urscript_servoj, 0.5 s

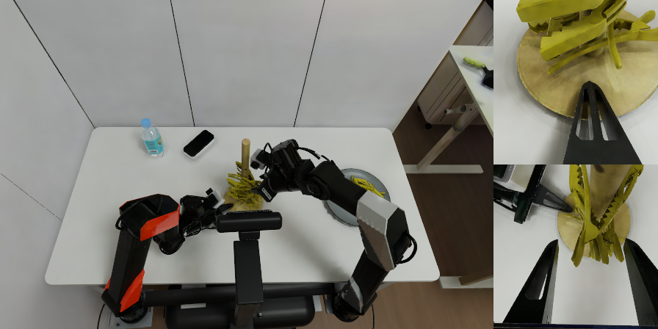R joints 45 97 -88 38 8 -10, 275 -52 185, 34 57 -75, 83 -56 -5, 48. L joints -43 118 -18 -82 -12 8, 285 36 15, 54 -76 -37, -82 -57 -2, 0. Camera -151 5 953, 54 -2 -84, -1 -100 2
servoj([0.7870, 1.6842, -1.5411, 0.6603, 0.1320, -0.1721]) # right
rq_move(126) # right
servoj([-0.7568, 2.0589, -0.3135, -1.4317, -0.2070, 0.1375]) # left
rq_move(255) # left

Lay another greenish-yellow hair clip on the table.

servoj([0.7503, 1.4900, -1.3406, 0.5877, 0.0694, -0.0217]) # right
rq_move(110) # right
servoj([-0.7532, 2.0773, -0.2988, -1.3899, -0.2045, 0.1403]) # left
